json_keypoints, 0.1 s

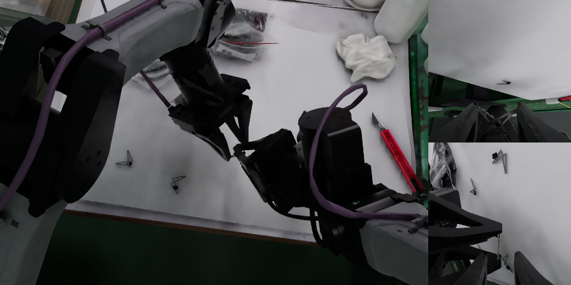R 276 -73 69, 55 53 -65, -47 -44 -76, 21. L 296 -58 64, -46 -43 -77, 69 -72 0, 31. Camera 7 3 720, 41 -5 -91, -2 -100 4
{"right": {"points": [210.8, -137.5, 147.0, 286.0, -64.3, 85.2, 266.6, -82.5, 53.7]}, "left": {"points": [351.3, -5.4, 157.2, 313.6, -76.1, 64.2, 278.2, -38.9, 64.4]}}

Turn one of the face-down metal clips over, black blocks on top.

{"right": {"points": [211.6, -137.4, 147.3, 285.6, -65.5, 83.5, 268.8, -81.2, 56.3]}, "left": {"points": [351.3, -5.5, 157.2, 312.6, -75.1, 64.3, 279.3, -40.1, 64.5]}}
